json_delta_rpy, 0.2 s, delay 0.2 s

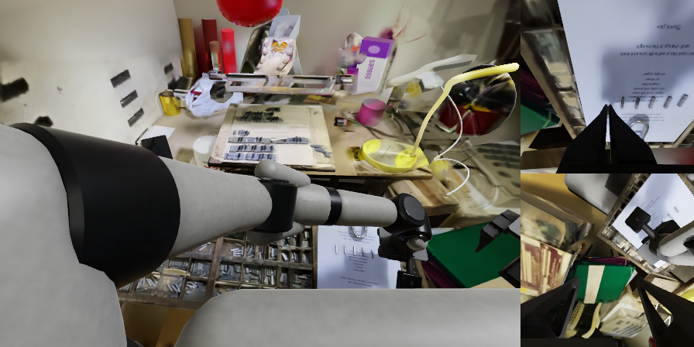R 220 -364 122, 0 -1 -100, 87 49 0, 89. L 342 -272 -74, 19 0 -98, 18 98 4, 3. Base. Camera 64 61 522, 69 0 -72, 0 -100 0

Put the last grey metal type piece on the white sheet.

{"left": {"position": {"x": -0.6, "y": -1.1, "z": 0.6}, "rotation": {"roll": -0.1, "pitch": 0.0, "yaw": -0.1}, "grip": 0.00}}
